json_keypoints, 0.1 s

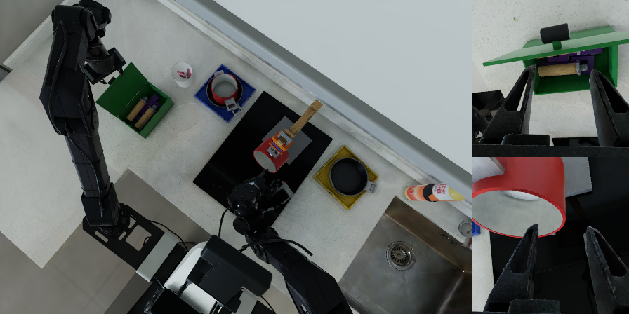R 344 -1 137, 79 2 -61, -25 -90 -36, 39. L 324 547 197, -6 16 -99, 96 -27 -11, 44. Camera 235 47 900, 14 9 -99, 56 -83 0
{"right": {"points": [248.5, -4.3, 210.2, 351.0, 24.9, 147.7, 336.0, -27.9, 126.2]}, "left": {"points": [331.4, 527.8, 315.5, 354.3, 537.9, 193.8, 292.9, 555.2, 200.6]}}

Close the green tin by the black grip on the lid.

{"right": {"points": [248.5, -4.3, 210.0, 351.2, 25.4, 147.7, 335.8, -28.4, 125.8]}, "left": {"points": [328.5, 543.4, 318.3, 356.0, 551.7, 197.4, 292.8, 563.4, 201.0]}}
